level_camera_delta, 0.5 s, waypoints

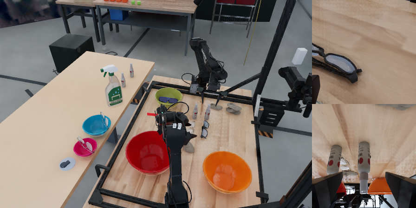R 336 887 1077, -20 71 -67, 96 1 -28, 77. L 193 870 829, 88 42 22, 24 1 -97, 79. Camera 981, 0 64 77, 100 0 0

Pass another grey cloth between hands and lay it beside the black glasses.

R504478516500501500503 L500500500498499500501
